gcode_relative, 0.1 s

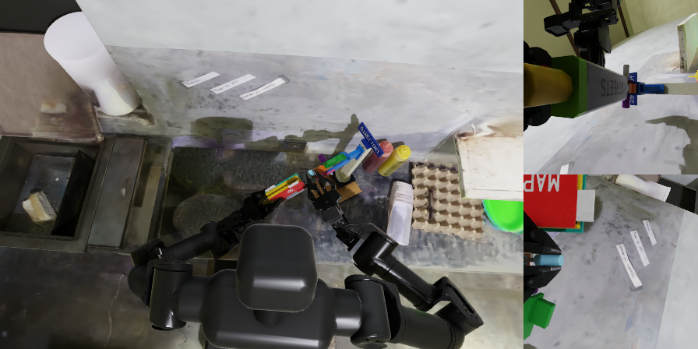R 392 -118 353, 86 51 0, 47 -79 40, 14. L 331 -8 300, 43 -69 58, 85 53 1, 32. Camera 37 29 1284, 34 2 -94, 8 -100 1

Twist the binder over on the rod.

T1 G91 G1 X0.1 Y-0.1 Z-0.9 A0.0 B0.0 C0.0 S0.0
T2 G91 G1 X0.0 Y0.0 Z0.0 A0.0 B0.0 C0.0 S0.0
